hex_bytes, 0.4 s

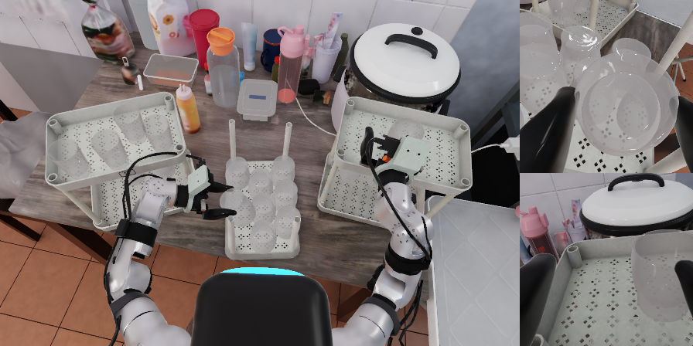R 278 554 412, 20 11 98, 96 17 -21, 77. L -57 721 348, 92 38 10, 17 -16 -97, 58. Camera 907, 2 86 51, 100 -2 0

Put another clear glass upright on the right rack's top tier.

7595917C7B0A8E8A690019C67F08727D8BC46206FD
